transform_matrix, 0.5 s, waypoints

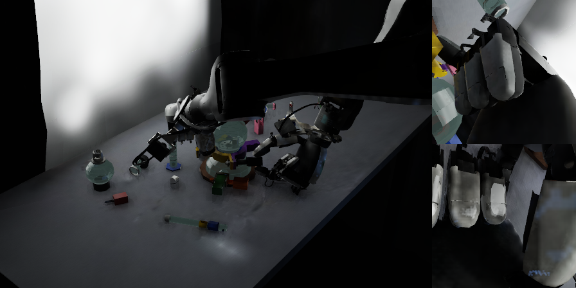R 372 65 58, 93 23 -28, 34 -26 90, 18, tips 44 95 67, 45 51 72, 27 74 5, 40 74 -9, 51 73 -27. L 496 116 57, -34 -60 -72, 86 -50 1, 16, tips 36 -94 67, 35 -50 69, 12 -75 5, 24 -76 -10, 38 -77 -26. Camera -248 942 737, 56 -66 -51, -76 -65 0
right matrix: -0.135 0.340 0.931 0.372 0.938 -0.260 0.231 0.065 0.320 0.904 -0.284 0.058; gripper: 0.018; thumb: 0.044 0.095 0.067; index: 0.045 0.051 0.072; middle: 0.027 0.074 0.005; ring: 0.040 0.074 -0.009; little: 0.051 0.073 -0.027
left matrix: 0.373 0.863 -0.340 0.496 0.619 -0.505 -0.602 0.116 -0.691 0.014 -0.723 0.057; gripper: 0.016; thumb: 0.036 -0.094 0.067; index: 0.035 -0.050 0.069; middle: 0.012 -0.075 0.005; ring: 0.024 -0.076 -0.010; little: 0.038 -0.077 -0.026

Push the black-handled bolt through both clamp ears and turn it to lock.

right matrix: -0.148 0.335 0.931 0.372 0.937 -0.255 0.240 0.065 0.318 0.907 -0.276 0.057; gripper: 0.038; thumb: 0.044 0.099 0.068; index: 0.046 0.048 0.073
left matrix: 0.379 0.859 -0.345 0.495 0.608 -0.512 -0.607 0.115 -0.698 0.020 -0.716 0.057; gripper: 0.000; thumb: 0.036 -0.094 0.068
